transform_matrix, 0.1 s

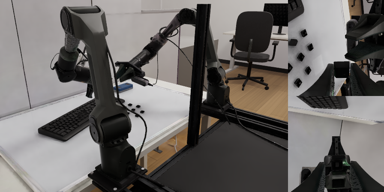R 319 -27 170, 0 93 -37, -99 -7 -15, 25. L 313 48 179, 10 -91 -40, -15 -41 90, 15. Camera -427 667 480, 61 -70 -36, -75 -66 0
right matrix: 0.167 -0.986 -0.004 0.319 -0.360 -0.065 0.930 -0.027 -0.918 -0.154 -0.366 0.170; gripper: 0.025
left matrix: 0.984 -0.145 0.102 0.313 0.034 -0.410 -0.911 0.048 0.174 0.900 -0.399 0.179; gripper: 0.015

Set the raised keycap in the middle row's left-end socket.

right matrix: 0.167 -0.986 -0.004 0.319 -0.361 -0.065 0.930 -0.027 -0.918 -0.154 -0.366 0.170; gripper: 0.031
left matrix: 0.985 -0.132 0.108 0.315 0.038 -0.449 -0.893 0.056 0.166 0.884 -0.437 0.178; gripper: 0.000
